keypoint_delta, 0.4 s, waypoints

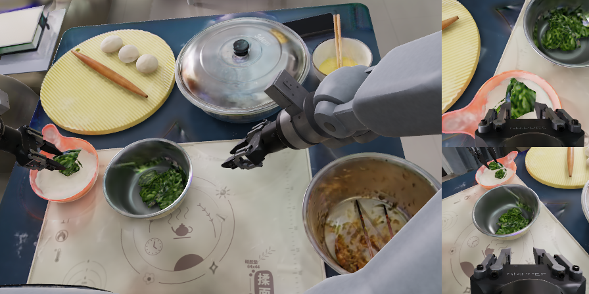R -71 674 430, -65 73 20, 44 15 88, 34. L -467 747 502, 32 93 19, 36 7 -93, 39. Camera 856, -11 82 56, 99 13 0

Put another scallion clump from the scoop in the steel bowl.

R500500500498499496502501504 L572463463498496549458500510
